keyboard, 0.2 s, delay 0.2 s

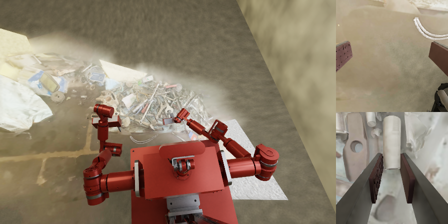R -11 1377 627, -17 90 41, 97 8 22, 19. L -411 1173 457, -1 100 -5, 100 1 9, 94. Camera 1395, -2 89 45, 100 2 0

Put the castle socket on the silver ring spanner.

R> d3 r2 s4 q2 x19
